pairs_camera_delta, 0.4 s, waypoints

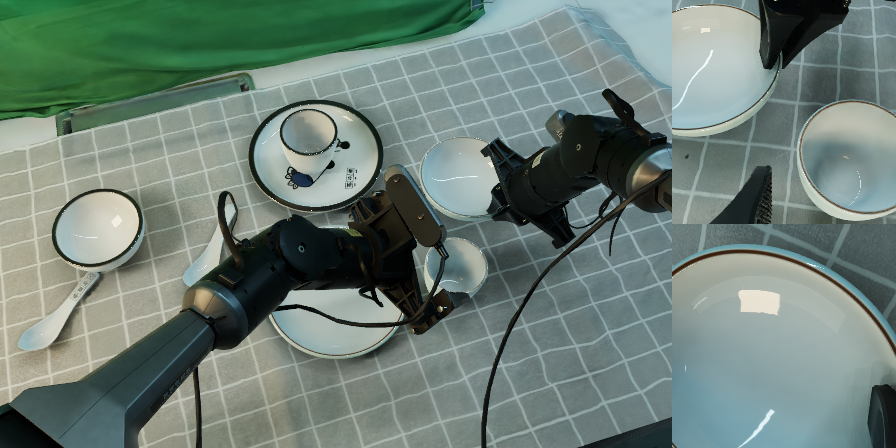R 209 -19 819, -21 25 95, 60 80 -8, 5. L 106 39 711, 70 4 71, 41 80 -44, 99. Camera 766, 0 -48 -88

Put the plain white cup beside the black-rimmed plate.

R: position x=+130 y=-20 z=-37 rotation rx=+1.3 ry=+10.5 rz=+19.1 grip=-5 | L: position x=+0 y=+0 z=+0
